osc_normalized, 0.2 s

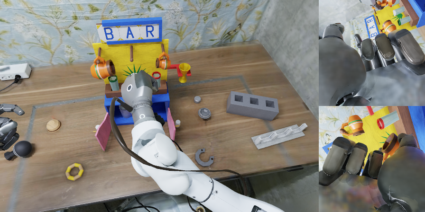R 545 -12 274, 60 -47 -65, -77 -13 -62, 41, tips -56 -135 236, -56 -190 238, -22 -139 139, -2 -145 133, 13 -153 127. L 410 289 399, -6 -98 18, 96 -10 -28, 27, tips -52 152 217, -52 189 218, -21 150 135, -3 156 125, 14 163 110. Camera 108 26 793, 57 -12 -82, -20 -98 0

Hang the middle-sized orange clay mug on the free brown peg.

[0.026, 0.018, 0.072, 0.208, 0.002, -0.025, 1.00, 0.000, 0.000, 0.000, 0.000, 0.000, 0.000, 0.000, 0.000, 0.000, 0.000, 0.000, 0.000, 0.000, 0.000, 0.000, 0.000, 0.000, 0.000, 0.000, 0.000, 0.000, 0.38, 0.000, 0.000, 0.000, 0.000, 0.000, 0.000, 0.000, 0.000, 0.000, 0.000, 0.000, 0.000, 0.000, 0.000, 0.000]
